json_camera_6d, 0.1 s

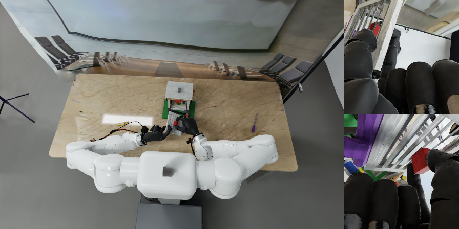R 26 52 1232, -98 -12 19, -17 94 -30, 22, tips 9 -129 187, 11 -161 187, -3 -130 114, 11 -124 105, 25 -126 96. L -27 73 1218, 69 -45 57, 58 -13 -80, 24, tips -14 140 200, -13 162 187, -25 138 99, -4 131 97, 12 130 94. Camera 1308, -1 -47 -88
{"right": {"position": [0.026, 0.052, 1.232], "rotation": [0.140, 0.320, 0.937, -0.169, 0.940, -0.296], "gripper": 0.022, "thumb": [0.009, -0.129, 0.187], "index": [0.011, -0.161, 0.187], "middle": [-0.003, -0.130, 0.114], "ring": [0.011, -0.124, 0.105], "little": [0.025, -0.126, 0.096]}, "left": {"position": [-0.027, 0.073, 1.218], "rotation": [-0.435, -0.884, -0.170, 0.582, -0.132, -0.802], "gripper": 0.024, "thumb": [-0.014, 0.140, 0.200], "index": [-0.013, 0.162, 0.187], "middle": [-0.025, 0.138, 0.099], "ring": [-0.004, 0.131, 0.097], "little": [0.012, 0.130, 0.094]}}

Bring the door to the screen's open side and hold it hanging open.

{"right": {"position": [0.026, 0.052, 1.232], "rotation": [0.140, 0.321, 0.937, -0.169, 0.940, -0.296], "gripper": 0.000, "thumb": [0.009, -0.130, 0.187], "index": [0.011, -0.162, 0.188], "middle": [-0.003, -0.130, 0.114], "ring": [0.011, -0.124, 0.105], "little": [0.025, -0.127, 0.096]}, "left": {"position": [-0.023, 0.068, 1.220], "rotation": [-0.440, -0.881, -0.173, 0.576, -0.130, -0.807], "gripper": 0.016, "thumb": [-0.012, 0.142, 0.199], "index": [-0.012, 0.160, 0.186], "middle": [-0.025, 0.138, 0.099], "ring": [-0.004, 0.131, 0.097], "little": [0.012, 0.130, 0.094]}}
